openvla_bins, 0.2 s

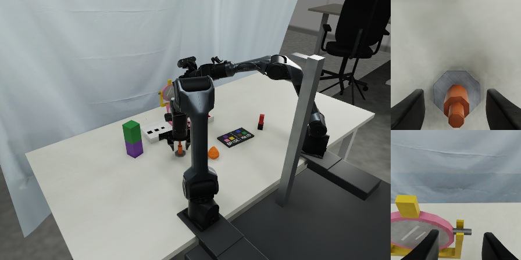R -58 -217 1275, -49 3 87, 83 -30 48, 33. L -64 68 1151, -4 67 74, 99 -8 13, 49. Camera 722, 0 -84 -54

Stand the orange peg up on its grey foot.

128 128 128 128 128 128 86 128 130 129 128 128 128 123
